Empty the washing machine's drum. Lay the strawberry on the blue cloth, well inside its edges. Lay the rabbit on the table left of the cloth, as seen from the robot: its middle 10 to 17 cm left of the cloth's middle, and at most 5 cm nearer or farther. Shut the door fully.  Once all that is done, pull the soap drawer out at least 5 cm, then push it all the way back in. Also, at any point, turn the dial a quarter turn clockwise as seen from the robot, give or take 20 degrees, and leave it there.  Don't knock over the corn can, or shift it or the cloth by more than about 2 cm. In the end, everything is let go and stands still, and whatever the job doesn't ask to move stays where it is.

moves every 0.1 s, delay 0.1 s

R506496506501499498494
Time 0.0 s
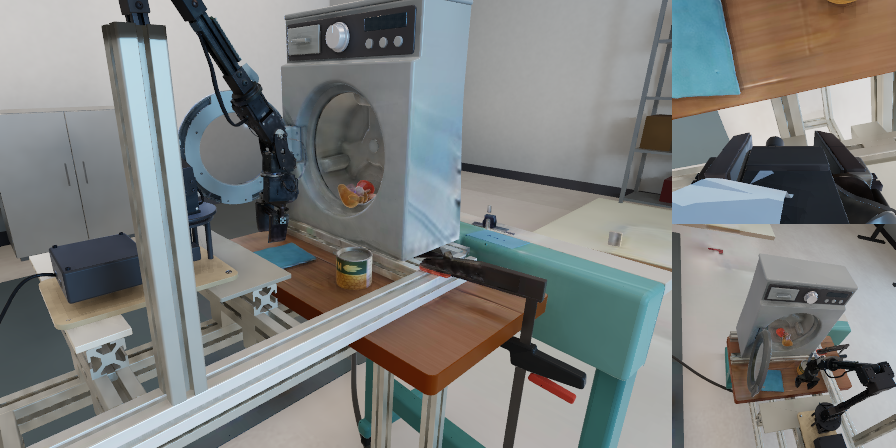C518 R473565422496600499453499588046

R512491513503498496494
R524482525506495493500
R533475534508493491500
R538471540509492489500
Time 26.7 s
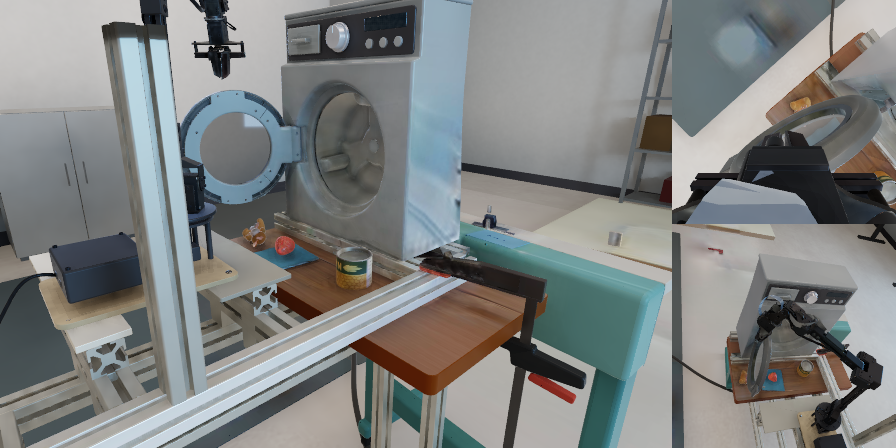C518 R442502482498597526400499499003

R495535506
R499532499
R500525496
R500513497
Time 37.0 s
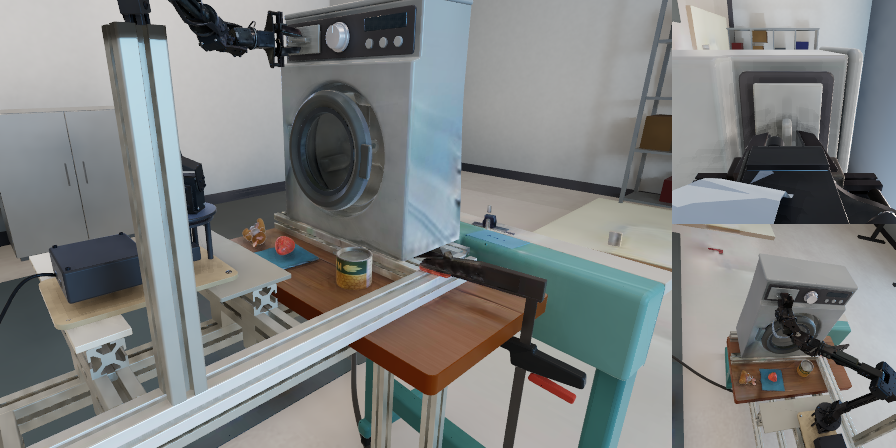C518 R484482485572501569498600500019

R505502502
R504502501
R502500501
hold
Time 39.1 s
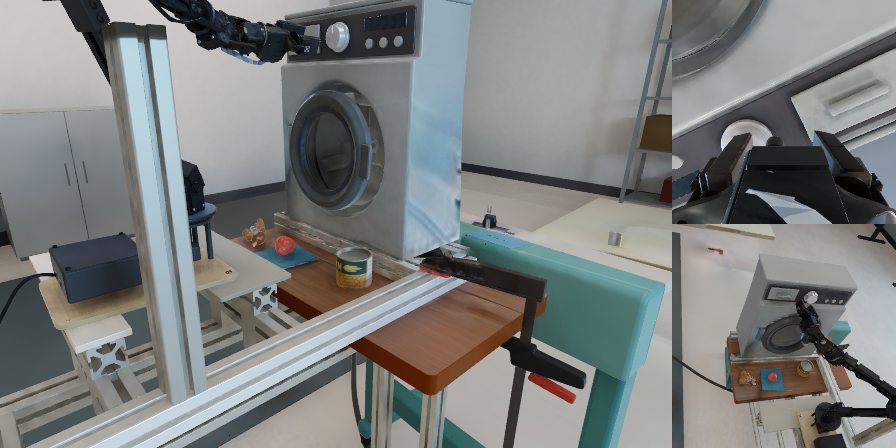C518 R493483464574504568563533430045

R513500482479501481500
R510500486486501486500
R505501492493501493500
R501501495497501498500
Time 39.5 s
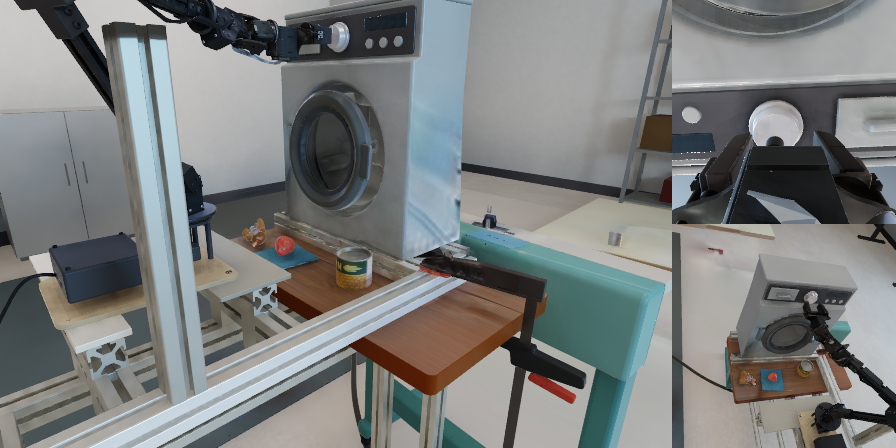C518 R498483459575503566566504425045

R499501498
R499501498
R499501498
R499501498
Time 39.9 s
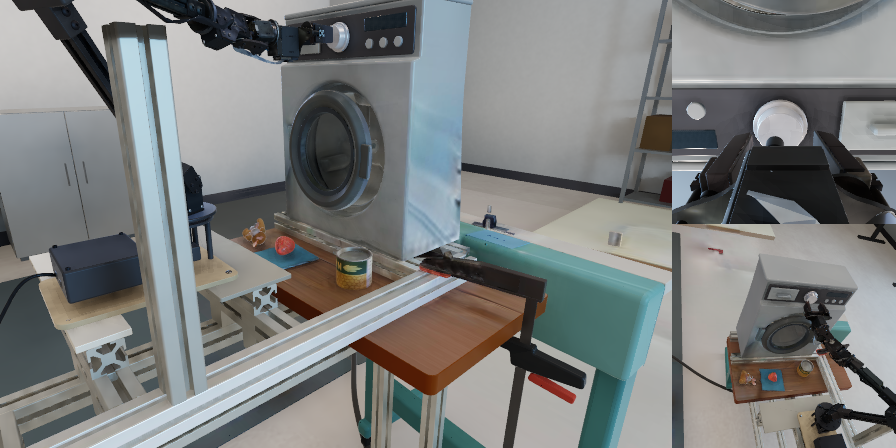C518 R497482459575503566566502425045

R499501498
hold
hold
hold
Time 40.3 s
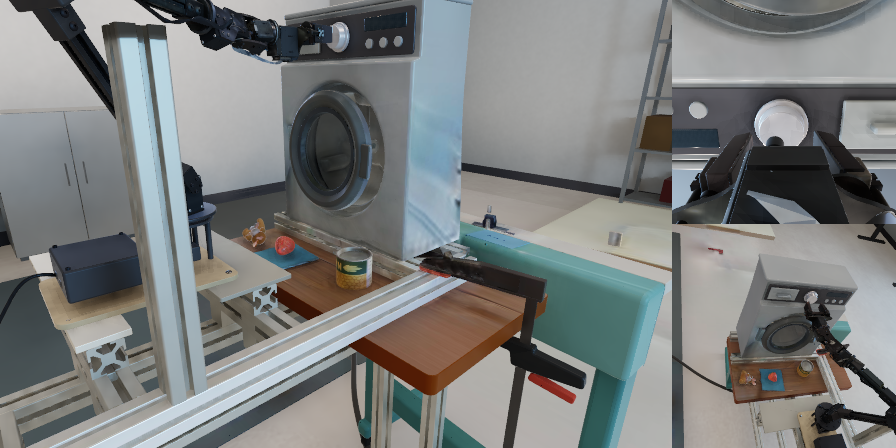C518 R497483458575503566566502425045

hold
R505499504
R510498509
R513496510
R513498511
R511498509
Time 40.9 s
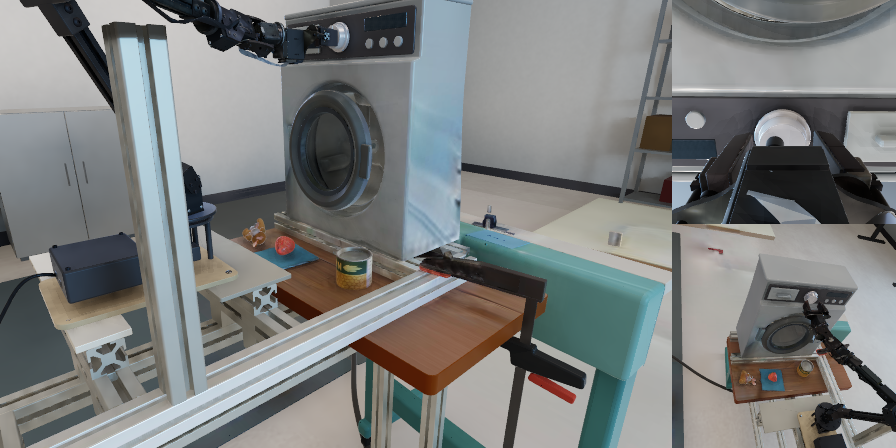C518 R501484461575505566566501425045

R510499509
R506498505501500500482
R503498503501500500482
R502499502500500500485
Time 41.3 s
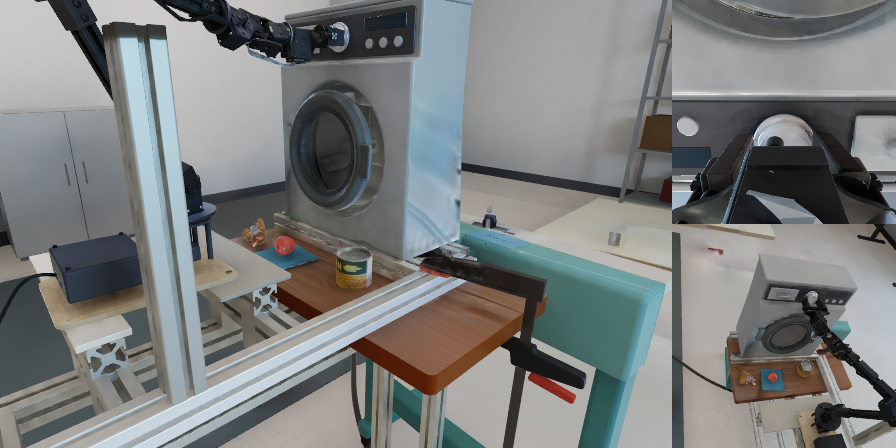C518 R503484462575505566566502425044

R502499502500500499485
R501498502500500499485
R502499502
R502499502
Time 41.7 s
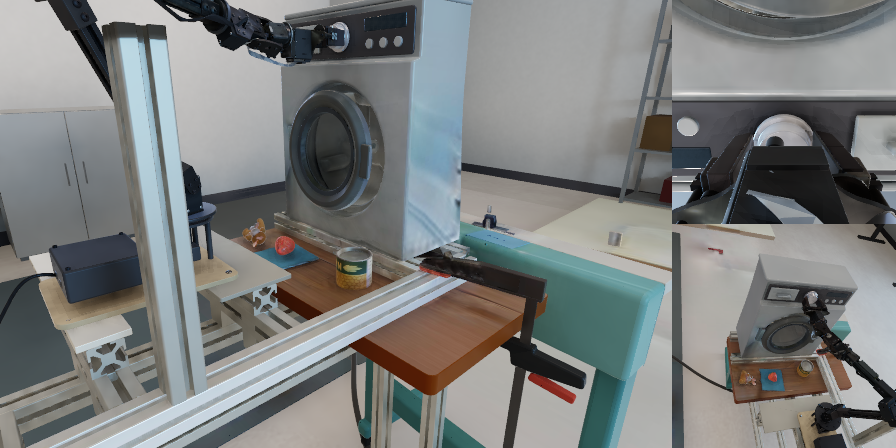C518 R503484462575505566566502425044

R502499502
R501498502
R501499502
R502499502
R502499502
R501499502
R501499502508500506490
R502498502515500512490
R502499502521500518490
R502499502524500521490
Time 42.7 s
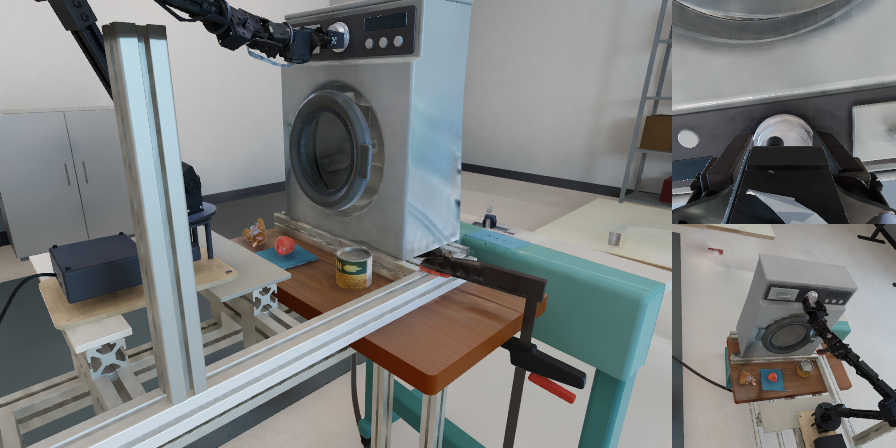C518 R502484463574505567564526428044

R502498502526500522490
R502499502526501523490
R502499501526501523490
R503498501527501523490
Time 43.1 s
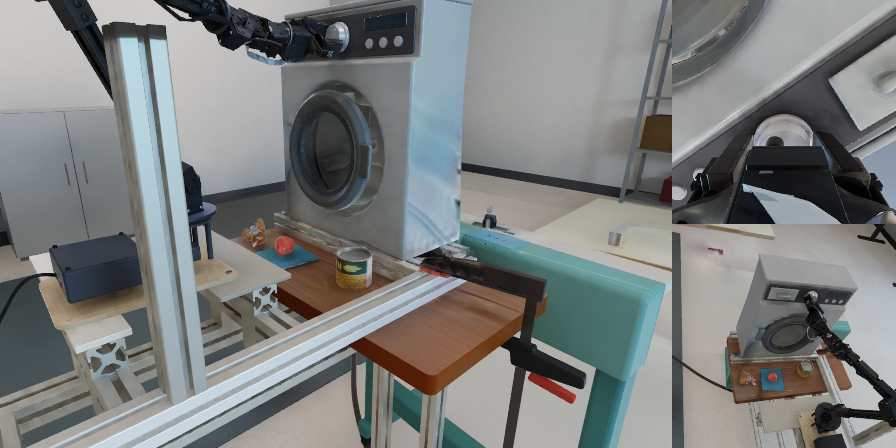C518 R502483463573504569547569446044

R503499501527501523490
R503499501526501523490
R504500500526501523490
R503499500526501522490
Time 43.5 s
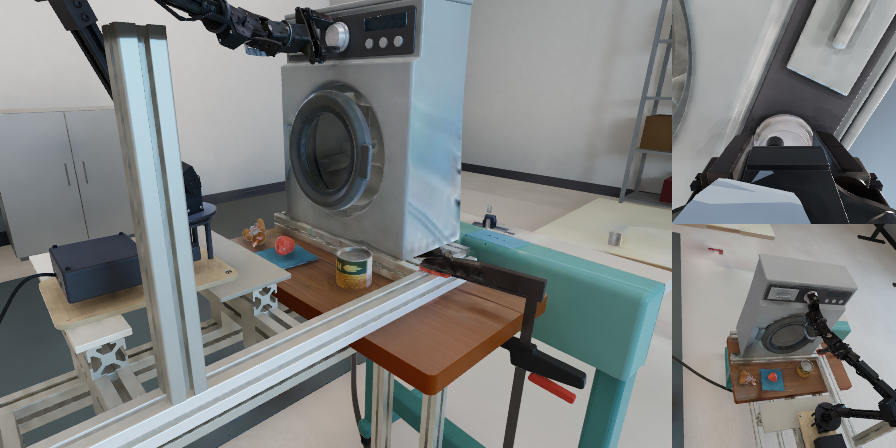C518 R501482464571503570517596479044

R504500500519501517490
R504500500514502512490
R504501500507501506490
R503501500502501502490
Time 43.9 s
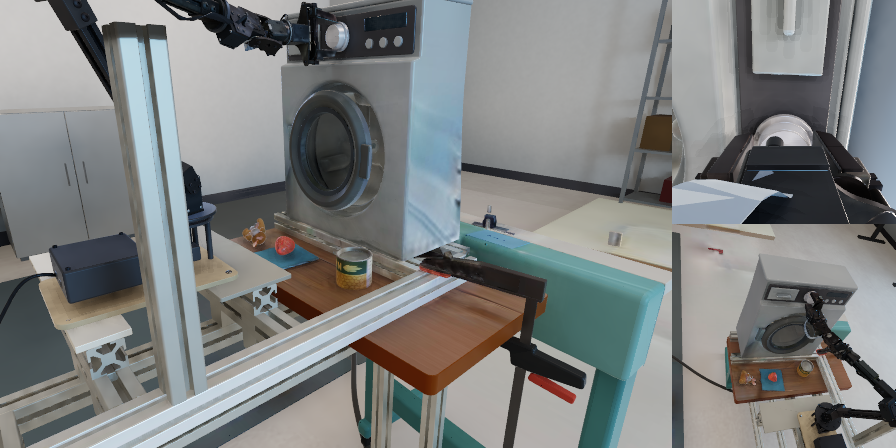C518 R501482464571501570498600500044

R504501500
R504501500
R503500500
R504501500
R503501500
R503501500
R503501500500501500514
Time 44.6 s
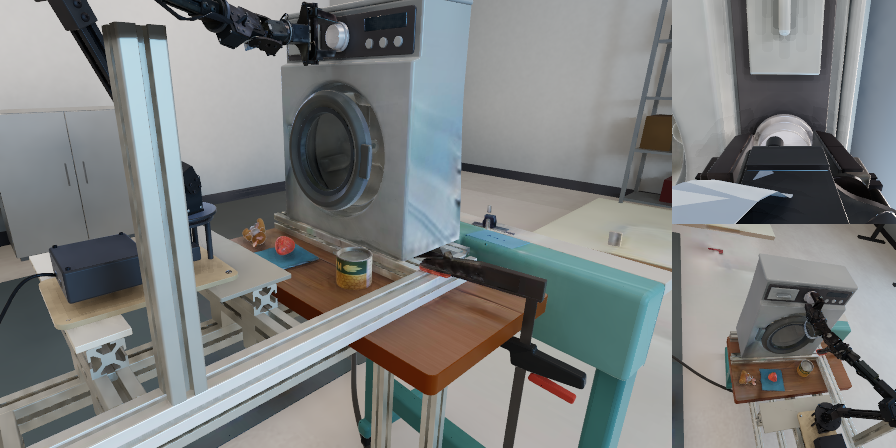C518 R501482464571501570498600500044

R503501500
R503501500
hold
hold
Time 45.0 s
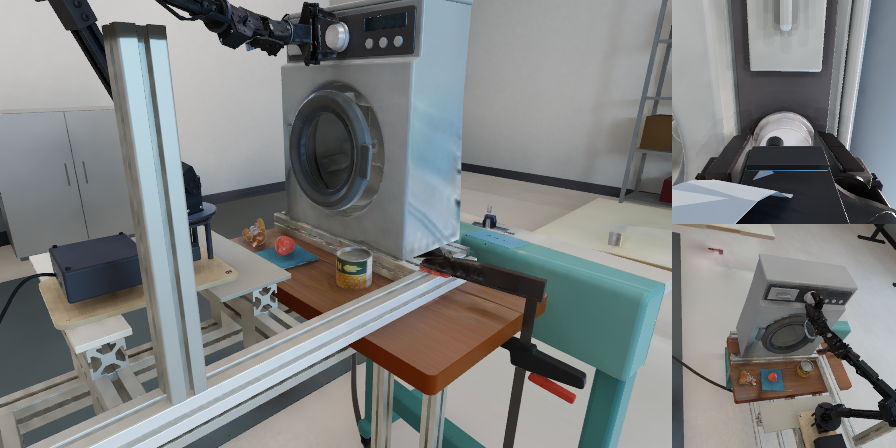C518 R502482464572501570498600500046

hold
R494501496
R489501491
R480498485
R474496480
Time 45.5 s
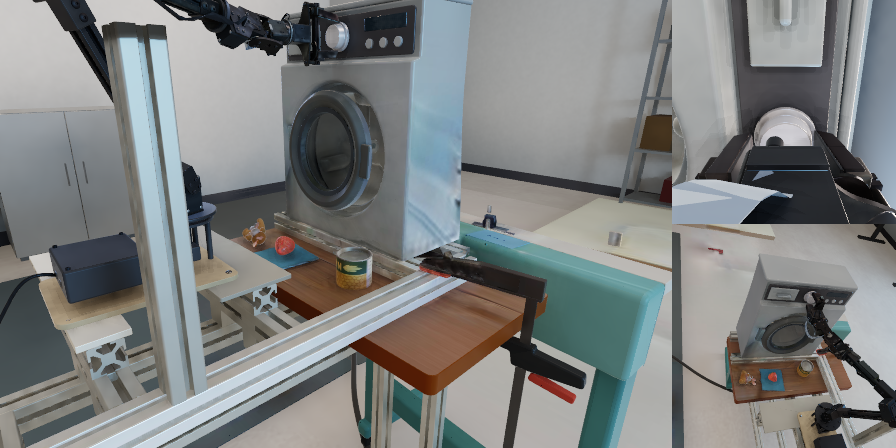C518 R500483461573502568497600500046

R476494484
R482495488
R490496493
R493497497
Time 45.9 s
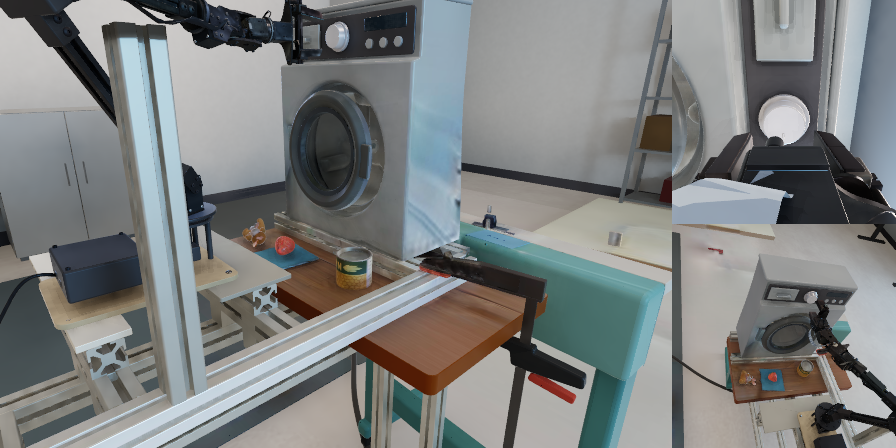C518 R494482456573501569498600501046

R496497499
R496497499
R496498499
R496497498
R498498499
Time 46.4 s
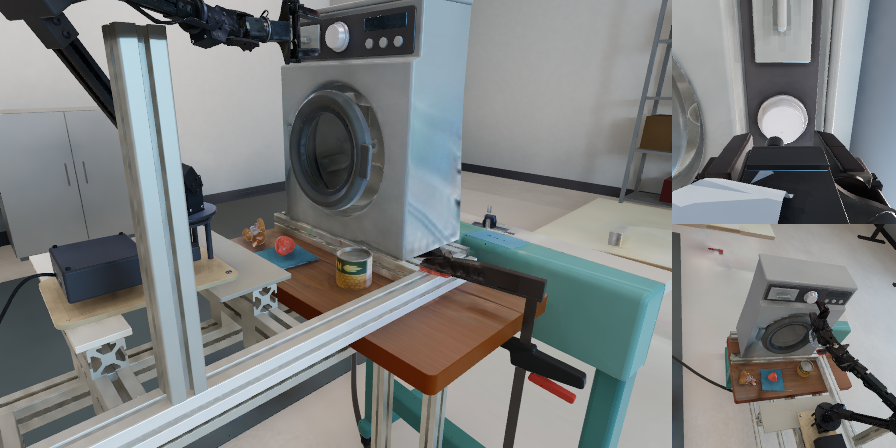C518 R494481456572501569498600501046

R498499499
hold
hold
hold
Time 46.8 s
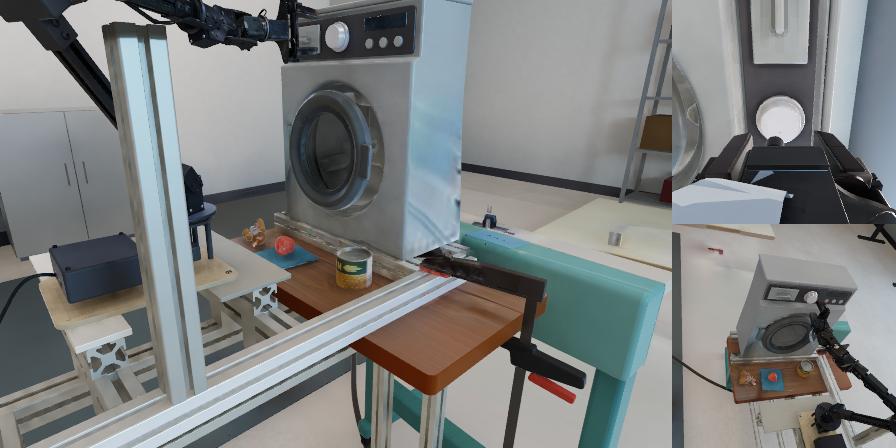C518 R493481456572500569499600501046

hold
hold
hold
hold
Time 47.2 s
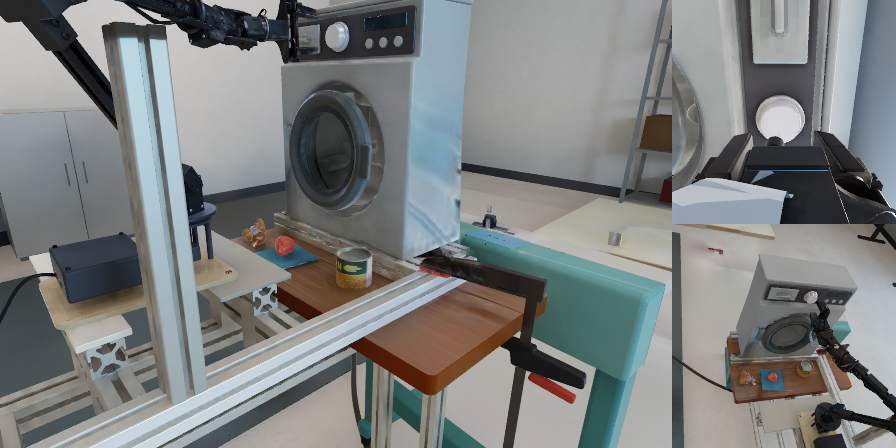C518 R493481456572500569499600501046

hold
hold
hold
hold
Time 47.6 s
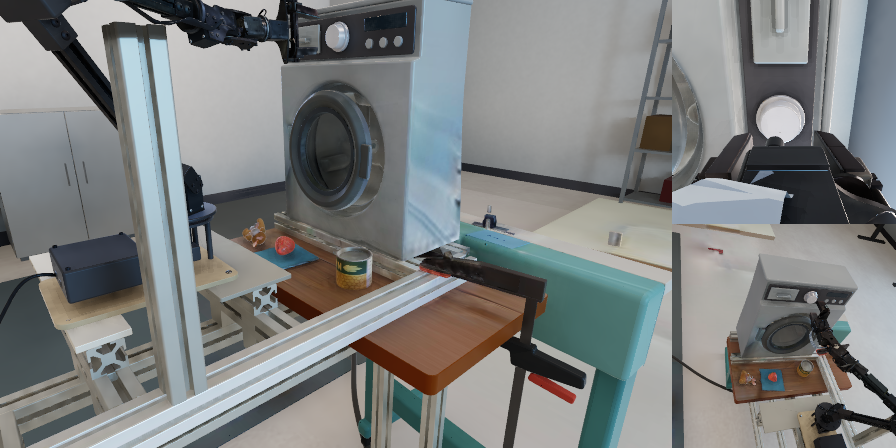C518 R493481456572500569499600501046

hold
hold
hold
hold
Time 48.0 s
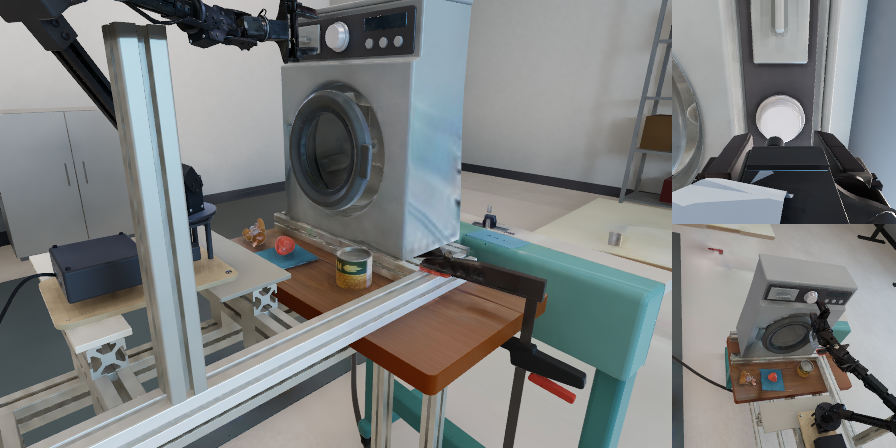C518 R493481456572500569499600501046

done
